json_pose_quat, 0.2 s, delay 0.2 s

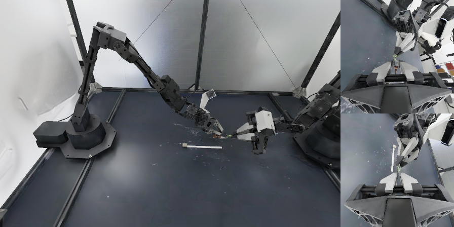R 2 -110 71, 27 81 -52, 87 2 49, 4. L 4 -61 70, -29 -85 -44, -81 -3 59, 20. Camera -492 120 552, 79 3 -61, 4 -100 0
{"right": {"position": [0.002, -0.110, 0.071], "rotation": [0.156, -0.520, -0.698, -0.466], "gripper": 0.004}, "left": {"position": [0.004, -0.061, 0.070], "rotation": [0.512, 0.702, -0.474, 0.141], "gripper": 0.020}}

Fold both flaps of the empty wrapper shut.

{"right": {"position": [-0.001, -0.108, 0.084], "rotation": [0.048, -0.443, -0.709, -0.547], "gripper": 0.000}, "left": {"position": [0.007, -0.061, 0.085], "rotation": [0.583, 0.711, -0.391, 0.033], "gripper": 0.000}}
